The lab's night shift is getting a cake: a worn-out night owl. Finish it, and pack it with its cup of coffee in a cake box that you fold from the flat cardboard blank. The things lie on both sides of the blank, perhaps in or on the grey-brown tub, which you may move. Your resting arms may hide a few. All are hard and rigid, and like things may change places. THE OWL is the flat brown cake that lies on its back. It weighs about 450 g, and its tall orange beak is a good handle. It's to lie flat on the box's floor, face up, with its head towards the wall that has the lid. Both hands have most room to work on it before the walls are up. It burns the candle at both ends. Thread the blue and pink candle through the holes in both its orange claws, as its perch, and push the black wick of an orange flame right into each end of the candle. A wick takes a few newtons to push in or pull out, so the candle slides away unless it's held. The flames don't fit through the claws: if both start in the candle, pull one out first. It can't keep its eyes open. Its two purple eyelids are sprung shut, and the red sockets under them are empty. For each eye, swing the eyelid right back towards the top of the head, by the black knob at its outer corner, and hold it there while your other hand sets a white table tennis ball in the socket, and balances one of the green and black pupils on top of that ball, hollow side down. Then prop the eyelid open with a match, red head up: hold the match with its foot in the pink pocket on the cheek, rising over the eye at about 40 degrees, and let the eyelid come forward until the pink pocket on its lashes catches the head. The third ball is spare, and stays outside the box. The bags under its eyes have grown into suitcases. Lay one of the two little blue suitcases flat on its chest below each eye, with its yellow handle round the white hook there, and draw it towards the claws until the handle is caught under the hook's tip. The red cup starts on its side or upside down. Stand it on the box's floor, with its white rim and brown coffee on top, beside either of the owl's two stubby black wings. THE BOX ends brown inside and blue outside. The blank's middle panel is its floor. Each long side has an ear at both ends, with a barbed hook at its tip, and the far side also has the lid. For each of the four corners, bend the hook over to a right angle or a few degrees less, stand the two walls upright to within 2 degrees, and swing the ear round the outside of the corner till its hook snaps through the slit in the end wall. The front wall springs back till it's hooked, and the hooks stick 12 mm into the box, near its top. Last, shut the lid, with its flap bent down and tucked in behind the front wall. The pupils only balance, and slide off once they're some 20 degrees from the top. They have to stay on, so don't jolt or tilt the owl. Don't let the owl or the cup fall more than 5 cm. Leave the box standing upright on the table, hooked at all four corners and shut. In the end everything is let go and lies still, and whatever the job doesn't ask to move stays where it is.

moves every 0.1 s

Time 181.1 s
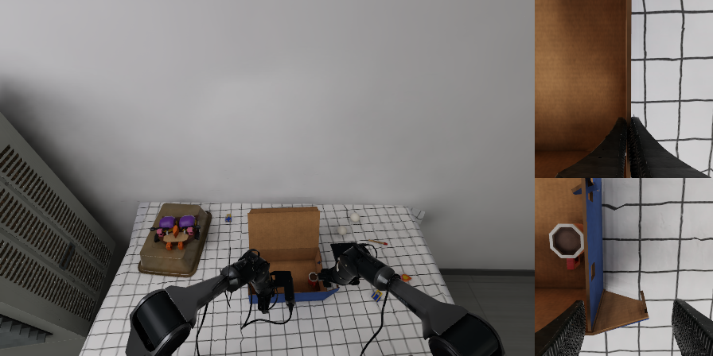C547 R562710326500599512600499503060 L507715318517598501503500400002

R495502497505521499500 L498510499
R495503496504521499500 L498510499
R496503496504521499500 L498510498
R495503496504522499500 L498510498
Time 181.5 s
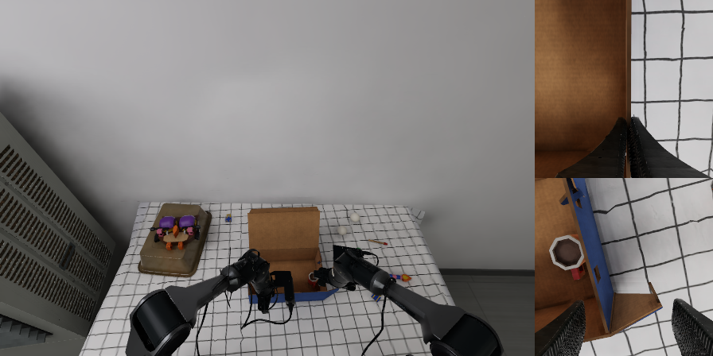C547 R560709325504599516598499480060 L507715318517598501503500400002

R496503496504522499500 L498510498
R496503495504522499500 L498510499
R496503495503522498500 L498510499
R497504494503522498500 L498510498
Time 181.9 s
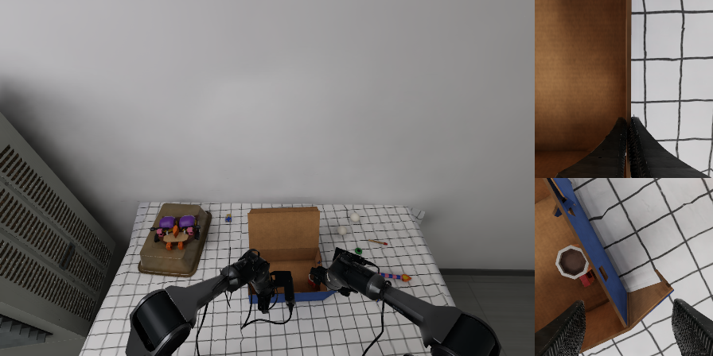C547 R558709324508598520590502456060 L507715318517598501503500400002

R497504495502522497500 L498510498
R498504497502514498500 L498510499
R500503499501507498500 L498510499
R502513500500502498500 L498510498
